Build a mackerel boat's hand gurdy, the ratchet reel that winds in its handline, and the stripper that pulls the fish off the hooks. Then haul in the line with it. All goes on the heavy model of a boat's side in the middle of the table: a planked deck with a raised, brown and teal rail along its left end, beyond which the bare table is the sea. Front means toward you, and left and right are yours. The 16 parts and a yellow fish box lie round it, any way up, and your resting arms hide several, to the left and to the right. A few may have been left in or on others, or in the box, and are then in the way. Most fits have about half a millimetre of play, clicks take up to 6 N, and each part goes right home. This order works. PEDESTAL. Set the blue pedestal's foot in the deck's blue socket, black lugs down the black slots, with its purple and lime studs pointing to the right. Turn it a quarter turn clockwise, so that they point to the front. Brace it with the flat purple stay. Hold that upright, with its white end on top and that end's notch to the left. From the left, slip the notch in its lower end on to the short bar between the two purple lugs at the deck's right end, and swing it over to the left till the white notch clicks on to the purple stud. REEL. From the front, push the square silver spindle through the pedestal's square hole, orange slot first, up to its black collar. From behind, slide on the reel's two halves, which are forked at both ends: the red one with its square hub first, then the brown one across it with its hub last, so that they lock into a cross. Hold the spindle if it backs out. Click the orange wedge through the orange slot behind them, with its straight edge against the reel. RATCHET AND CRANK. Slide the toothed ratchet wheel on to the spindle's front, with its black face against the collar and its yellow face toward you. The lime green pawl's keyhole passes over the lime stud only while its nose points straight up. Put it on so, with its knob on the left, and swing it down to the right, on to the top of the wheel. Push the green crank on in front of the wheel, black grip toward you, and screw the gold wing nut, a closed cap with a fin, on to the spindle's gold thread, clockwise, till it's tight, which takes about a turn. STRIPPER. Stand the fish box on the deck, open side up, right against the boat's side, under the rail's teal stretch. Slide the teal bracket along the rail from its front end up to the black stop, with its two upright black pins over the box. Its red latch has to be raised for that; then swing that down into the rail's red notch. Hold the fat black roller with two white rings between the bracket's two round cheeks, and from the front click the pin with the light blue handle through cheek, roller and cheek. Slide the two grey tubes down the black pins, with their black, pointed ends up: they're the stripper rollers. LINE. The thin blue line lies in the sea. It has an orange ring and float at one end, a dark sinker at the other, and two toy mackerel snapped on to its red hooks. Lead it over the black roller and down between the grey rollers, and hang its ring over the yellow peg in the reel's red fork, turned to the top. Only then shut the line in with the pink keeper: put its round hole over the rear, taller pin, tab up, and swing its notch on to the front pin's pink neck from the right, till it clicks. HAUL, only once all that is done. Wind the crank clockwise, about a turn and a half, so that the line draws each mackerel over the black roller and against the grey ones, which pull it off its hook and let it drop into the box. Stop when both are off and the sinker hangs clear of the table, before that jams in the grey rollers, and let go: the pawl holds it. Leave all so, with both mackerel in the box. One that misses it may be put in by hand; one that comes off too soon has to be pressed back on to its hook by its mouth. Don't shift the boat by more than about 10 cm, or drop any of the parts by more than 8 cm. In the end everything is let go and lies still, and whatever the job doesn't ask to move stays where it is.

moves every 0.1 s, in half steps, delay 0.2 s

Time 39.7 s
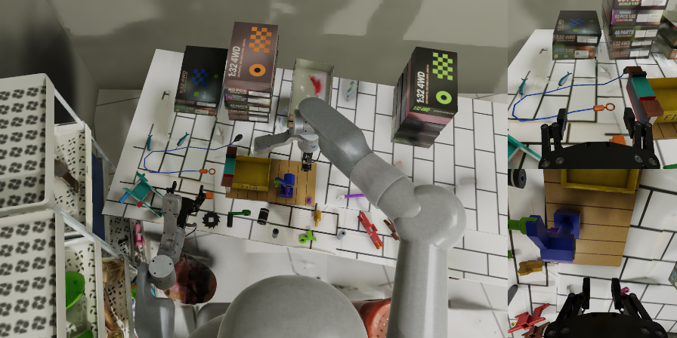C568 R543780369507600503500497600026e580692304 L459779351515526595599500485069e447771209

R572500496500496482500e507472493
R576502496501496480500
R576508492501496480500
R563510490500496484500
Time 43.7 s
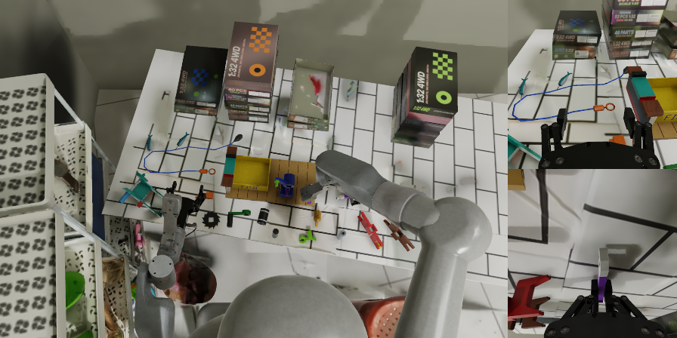C568 R585807354544590505490500599007e595700301 L459779351515526595599500485069e447771209

R502470502e511488494
R500490502
hold
hold
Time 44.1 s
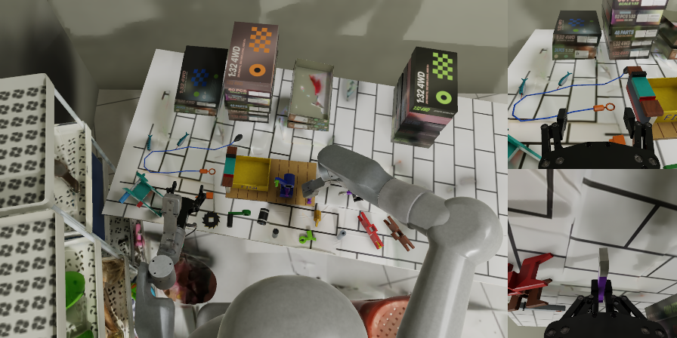C568 R585800354544590505490499599007e597696300 L459779351515526595599500485069e447771209

hold
R486498498500502516494
R469496496500504532494
R463492497501506538494
R463492497501506538494
R463494497501506538494
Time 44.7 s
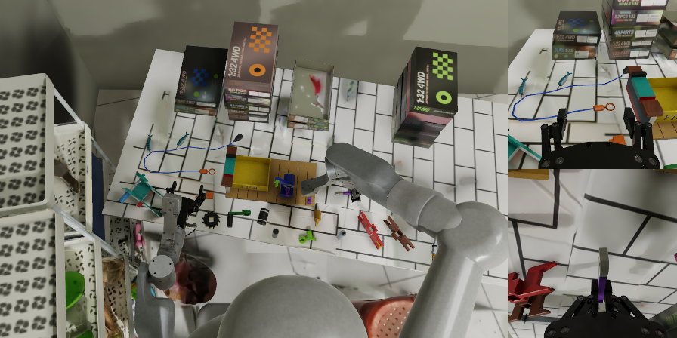C568 R581800354531595505491498600007e602696298 L459779351515526595599500485069e447771209

R465496495501506538494
R463496495501506538494
R463496495501506538494
R463496495501506538494
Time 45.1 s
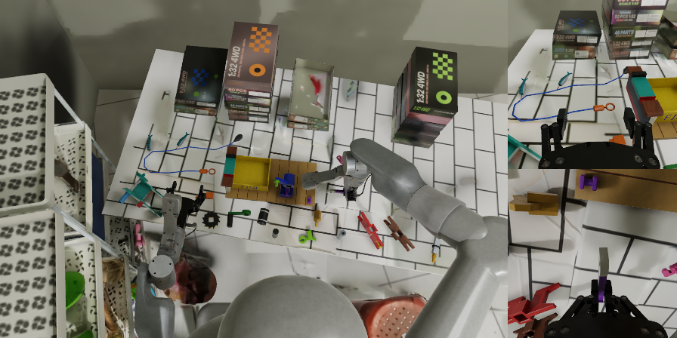C568 R573799353504600505496495600007e612698292 L459779351515526595599500485069e447771209

R465496495501506538494
R465498495501506538494
R465498493499506538494
R465498493499506536494
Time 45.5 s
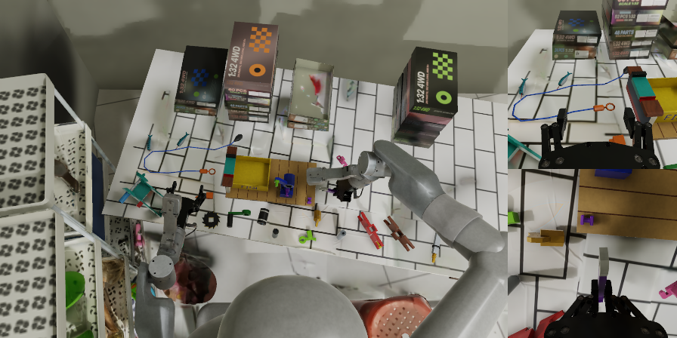C568 R565797353476597506502494600007e619703287 L459779351515526595599500485069e447771209

R467496496501508536494
R467496496501506538494
R469498496501506536494
R469500496501506536494
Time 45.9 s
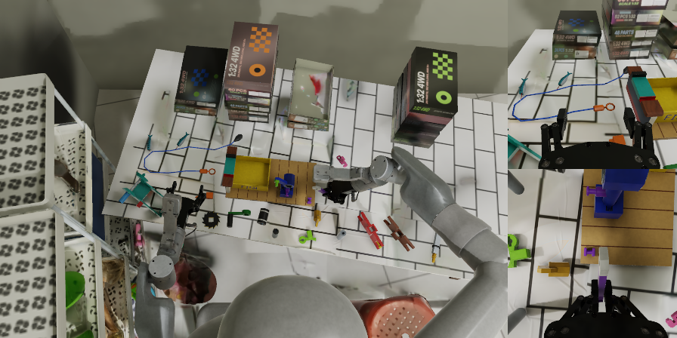C568 R556796352451587508507495600007e623708282 L459779351515526595599500485069e447771209

R467498494499506538494
R467500494499508536494
R467500494501508536494
R469502494501506534494
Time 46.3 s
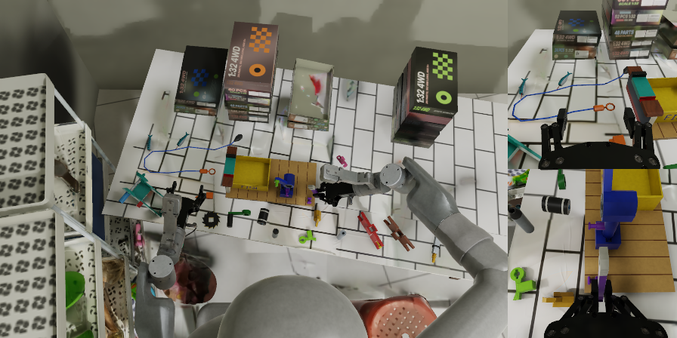C568 R549794351429570511512497599007e625714279 L459779351515526595599500485069e447771209

R477506495500504528494
R481506496499502520494e493534493
R490512497499500510494e494528497
R496516499
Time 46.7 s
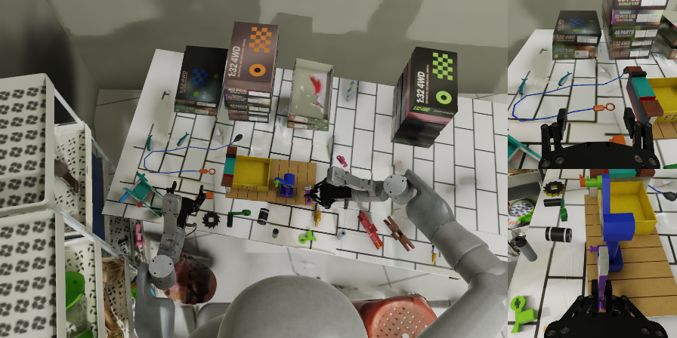C568 R543794351416552514516499599007e625720277 L459779351515526595599500485069e447771209

R498518498498500502494
R496514499
R496516499
R496514501500500502494
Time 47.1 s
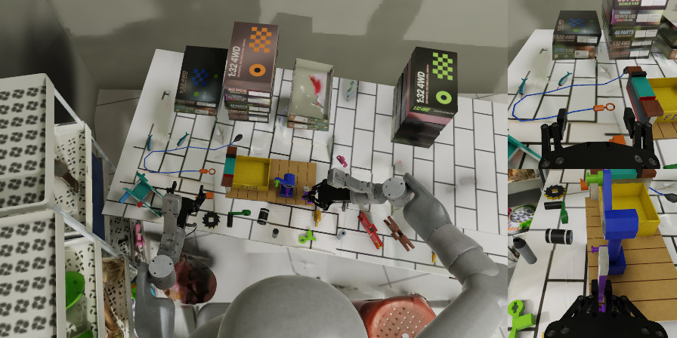C568 R542797350414549514517500599007e624724277 L459779351515526595599500485069e447771209

R498508500
hold
hold
hold
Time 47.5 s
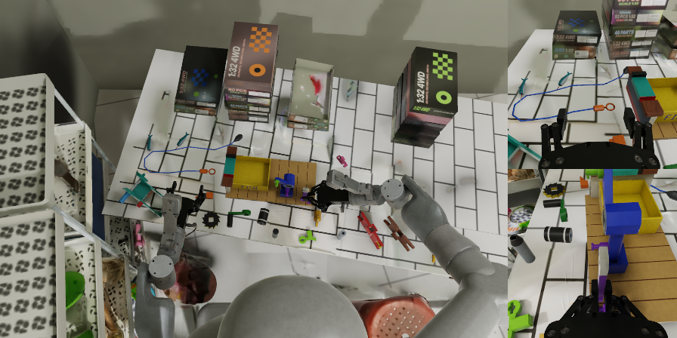C568 R542799350414549514517501599007e623725277 L459779351515526595599500485069e447771209

R502504500500500498494
R504508499501500496494
R508506499
R510502497
R512500498
R512500498
